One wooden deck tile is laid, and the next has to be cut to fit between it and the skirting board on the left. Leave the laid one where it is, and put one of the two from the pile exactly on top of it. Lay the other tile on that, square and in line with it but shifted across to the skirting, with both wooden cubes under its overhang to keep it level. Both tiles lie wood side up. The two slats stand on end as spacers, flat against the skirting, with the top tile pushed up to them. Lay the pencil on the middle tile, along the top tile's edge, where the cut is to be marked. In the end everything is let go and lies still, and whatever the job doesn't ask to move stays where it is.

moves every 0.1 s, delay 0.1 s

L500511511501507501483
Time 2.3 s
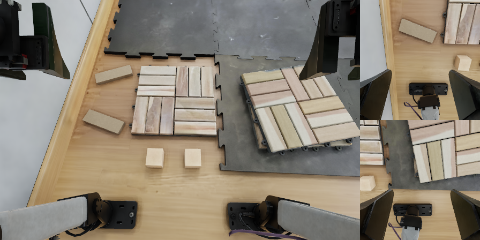C566 R571570303500588547600500499087 L433570306501589545600499499087

L500521521502514502483
L500520521502513501490
L502520527502517501500
L503522532501521500500
L504521527500519499500
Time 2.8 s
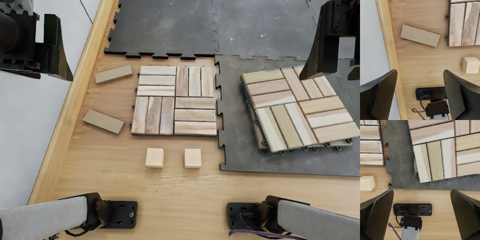C566 R571570303500588547600500499087 L432577311504590544599501488070

L504525529499521499500
L505526530499523498500
L505520525500520498500
L505523527499521498500
L505523529500523497500
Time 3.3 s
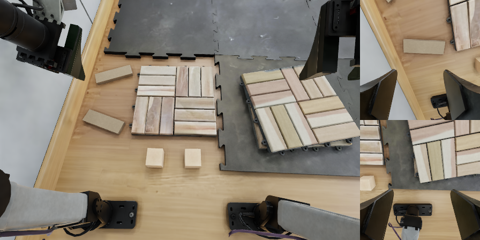C566 R571570303500588547600500499087 L432588321513592537594500466070

L505517525501520497500
L505518530502521497500
L506516533504523497500
L506511529505520497500
L506516530505521496500
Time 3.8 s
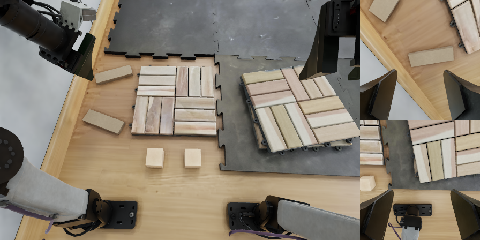C566 R571570303500588547600500499087 L432598331521593530584498446070

L506517532505523495500
L506512529505520495500
L506516532506521495500
L506517532506523495500
L506512529506520495500
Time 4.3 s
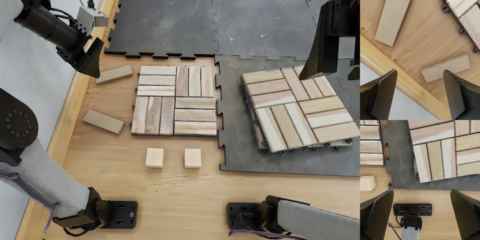C566 R571570303500588547600500499087 L433607342530592526569498428070

L505516530506521494500
L506518530506522494500
L505514525505519494500
L505517523504519493500
L506517519503518493500
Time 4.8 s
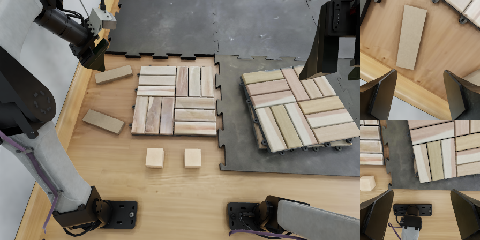C566 R571570303500588547600500499087 L433614354537589526552503415070

L506516519503518493500
L507513508500513493500
L507514500498510493500
L507513494496507493500
L506513495496505494500
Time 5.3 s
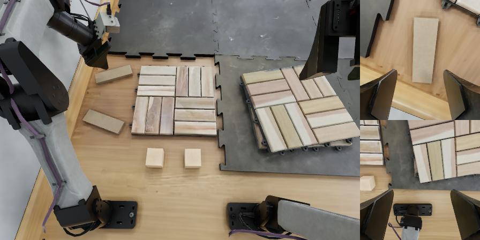C566 R571570303500588547600500499087 L433621363543587524537507407070

L505514495495504494500
L505513495495504494500
L505511495496503494500
L505510494495503494500
L506510493495503494500
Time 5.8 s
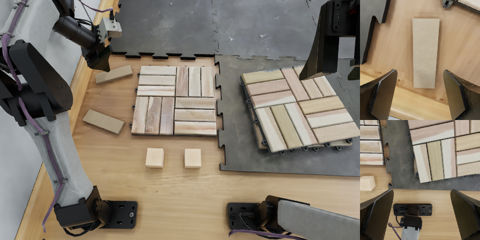C566 R571570303500588547600500499087 L433625364544587521533506406070

L506511493495503494500
L506509491495502494500
L506505491495502494500
L506504491496501494500
L506504491496501494500
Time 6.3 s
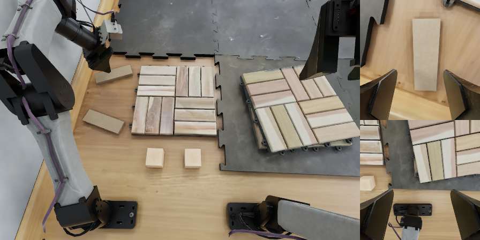C566 R571570303500588547600500499087 L433627365545587520532505405070

L506504491496501494500
L506504491496501494500
L505504491495501495500
L504505492496501496500
L502504495497500498500
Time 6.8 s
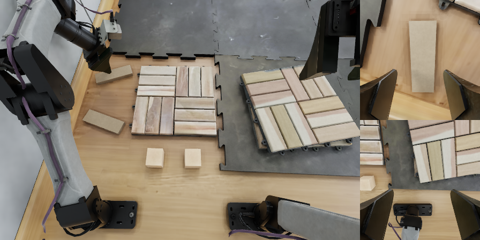C566 R571570303500588547600500499087 L434628363548586518531502405070

hold
L500498500
L500498501
L499498501
L499498502
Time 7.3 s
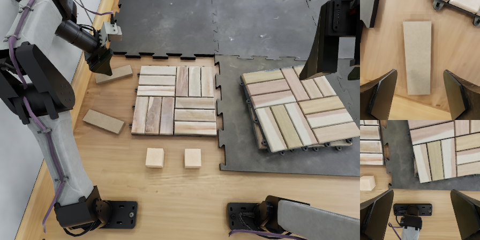C566 R571570303500588547600500499087 L435629362550585515531499405070

L499498502
L499498502
hold
hold
hold
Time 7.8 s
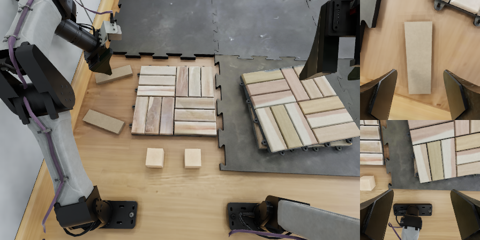C566 R571570303500588547600500499087 L435628362550585516531500405070

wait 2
L500511500
L500519501
L500525501
L499518504
L499514506
L499513506503499501500
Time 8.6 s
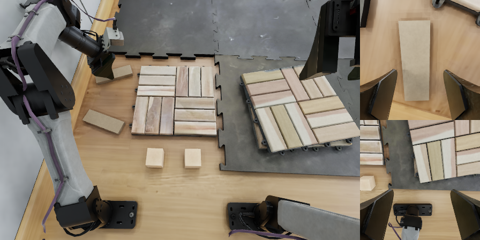C566 R571570303500588547600500499087 L435633362550585514531498405070

L499516503
L499513503
L499509505
L499509505
L500511503
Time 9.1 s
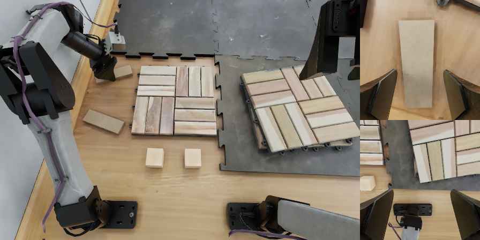C566 R571570303500588547600500499087 L435638362550585515531499405070

L500509502
L500506502
L500503502
L500503502
L500503501
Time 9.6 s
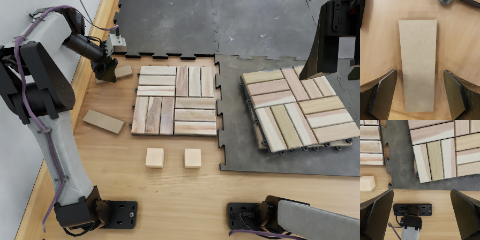C566 R571570303500588547600500499087 L435640363550585516531499405070

hold
L500498501
L500496502
L500496502
L499496501
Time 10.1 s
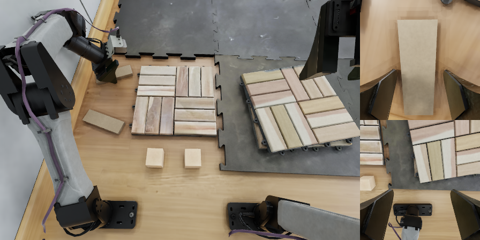C566 R571570303500588547600500499087 L435641362550585516532499405070

L500496500
L500496500
L500496500
L500497500
L500497500500501500495
L499497500500501500495
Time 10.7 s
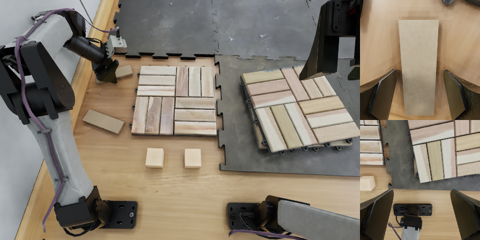C566 R571570303500588547600500499087 L435641363550585516532499405070

L499497500500501500495
L500497500500501500495
L500497500500500500495
L500497500500500500495
L500497500500500500495
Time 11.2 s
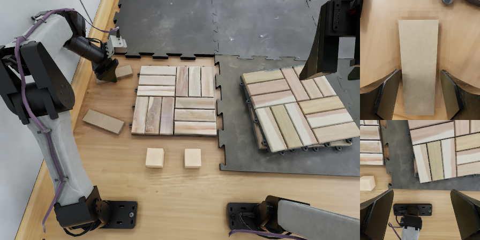C566 R571570303500588547600500499087 L435641363550585516532499405060

L500497500500500500495
L500498500501500500495
L500500500500500500495
L500500500500500500495
L500500500500500500495
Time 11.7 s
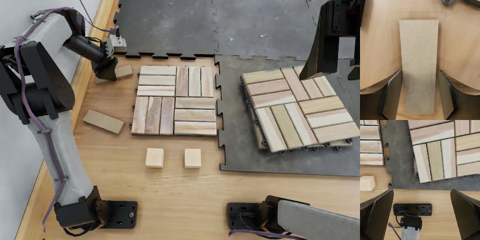C566 R571570303500588547600500499087 L435641363550585516532499405052

L500500500500500500495
L500500500500500500495
L500500500500500500495
L500500500500500500495
L500500500500500500495
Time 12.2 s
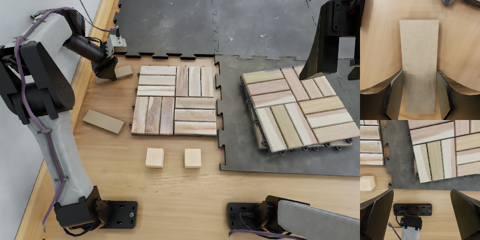C566 R571570303500588547600500499087 L435641363550585516532499405047

L500500500500500500508
hold
hold
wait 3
L501500498501497499500
L503499496501493498500
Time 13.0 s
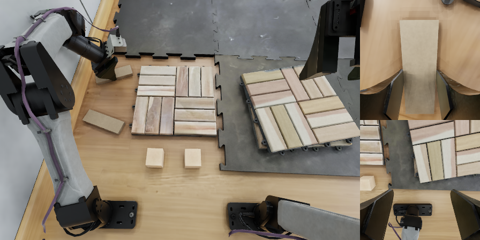C566 R571570303500588547600500499087 L435641363550585516532500405047

L504500495502489496500
L504499498503487495500
L504499502505486493500
L504499505506486492500
L505499505507485491500
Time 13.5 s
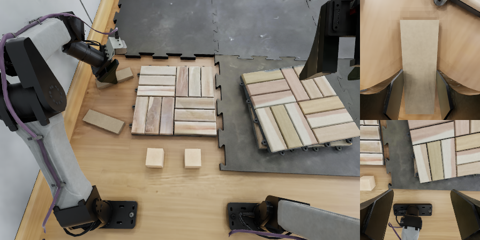C566 R571570303500588547600500499087 L436641358549584521542499409047

L505498505507485491500
L505498504507485490500
L505498505507486490500
L504498506508486490500
L504499506508486490500
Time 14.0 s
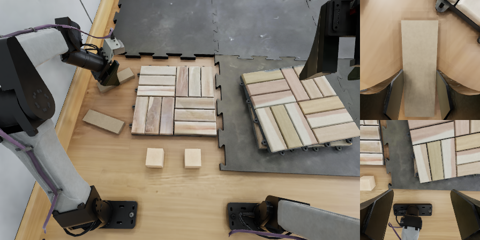C566 R571570303500588547600500499087 L437640356551579533555499417047

L503499505508487490500
L502499506509487490500
L501499507509487490500
L501499507509487490500
L501500508507490492500
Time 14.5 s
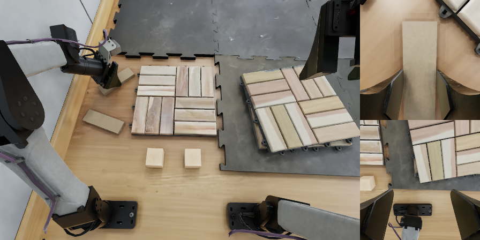C566 R571570303500588547600500499087 L438640355551572547567500426047

L501500508505494493500
L501500507504496495500
L501501506503498496500
L501501505503499497500
L501501505503499497500
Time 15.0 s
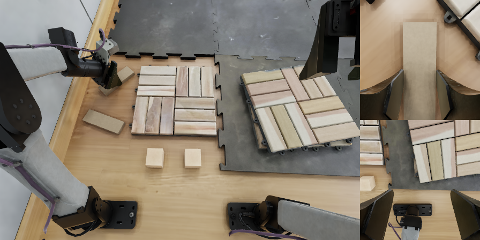C566 R571570303500588547600500499087 L438640356550569551572499431047

L500501504503500497500
L500501503503500498500
L500501503
L501502502
hold
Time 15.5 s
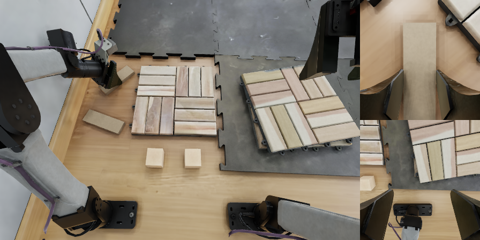C566 R571570303500588547600500499087 L438639357552566554573500431047

hold
L500502499
L500503498
L501503498
L501502498
L500502499
L500502499
L500502499
L500502499499500500490
L500502499
hold
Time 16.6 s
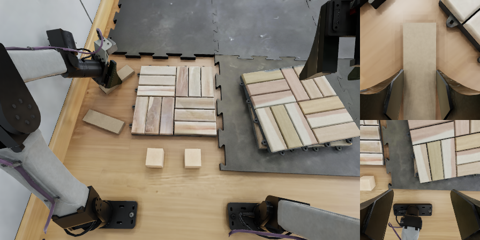C566 R571570303500588547600500499087 L438639357552566555572500431047

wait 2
L500484499499500501490
L499466499499500502490
L496458500498502510490
L492452502499504519490
L487454502500505526490
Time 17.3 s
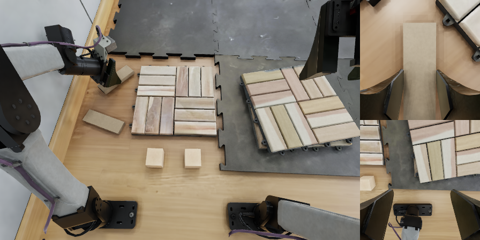C566 R571570303500588547600500499087 L437636357551569551572498431047

L488460498499506529490
L486468495498506530490
L482473494497506531490
L480473495497506532490
L479471497497507532490
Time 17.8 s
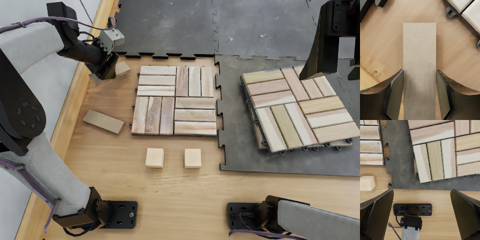C566 R571570303500588547600500499087 L436629357533584543563514424047

L479472497496508532490
L478474497495508532490
L478479495493507532490
L478484494491507532490
L478488493489507532490
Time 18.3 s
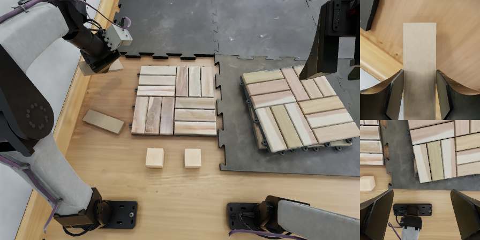C566 R571570303500588547600500499087 L432621357509592538548530417047

L477490493488508532490
L476488493488508532490
L475486493488508532490
L476484493487508531490
L476483493486508531490
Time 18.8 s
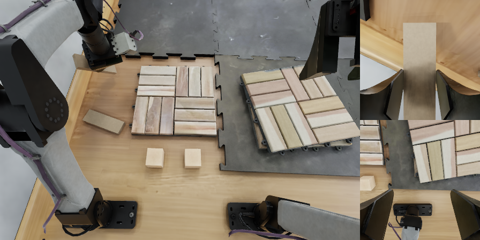C566 R571570303500588547600500499087 L428620357484595527529531409047

L476484493486508532490
L476484492485508532490
L476484491484508532490
L476483492484508532490
L475484491483507532490
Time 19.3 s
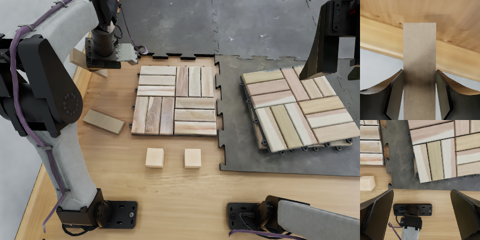C566 R571570303500588547600500499087 L424620356460590516511522403047

L475485492482507531490
L473490493483507530490
L471496493483507528490
L477493494487506523490
L478498494490504518490
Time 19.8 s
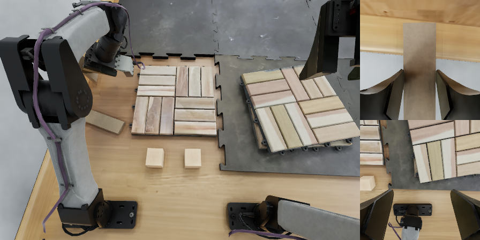C566 R571570303500588547600500499087 L417622355439579506500507400047

L480500496494503514490
L481501497496502512490
L481502498497501511490
L482499500498501510490
L484499500498501510490
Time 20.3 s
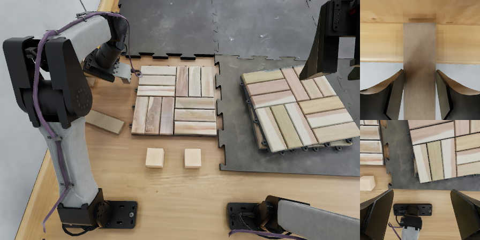C566 R571570303500588547600500499087 L414626354435576504497502400047

L486500499498501510490
L487501497497500510490
L487502497497500510490
L488501497497500509490
L488501496497500509490
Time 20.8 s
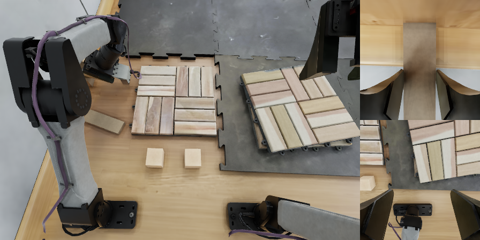C566 R571570303500588547600500499087 L413627354435575505496504400047

L489501496496500508490
L490501496496500508490
L490501496496500507490
L490501496496500507490
L491501495496500506490
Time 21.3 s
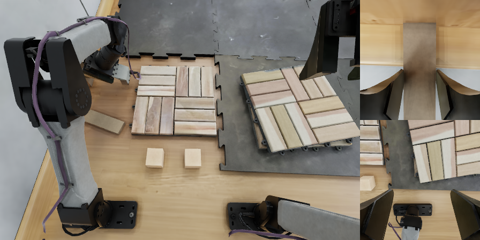C566 R571570303500588547600500499087 L412627354433574506496504400047

L493500495497500505490
L494500496497499503490
L496500496498499502490
L496500496
L496500496
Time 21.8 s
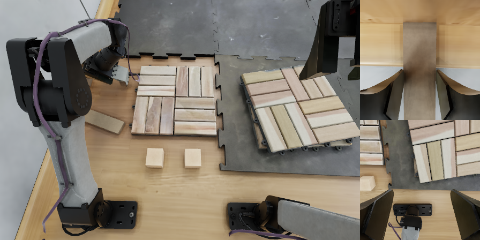C566 R571570303500588547600500499087 L411627354430571505495502400047

L497500496
L497500496
L497500496
L498500497
L498500497
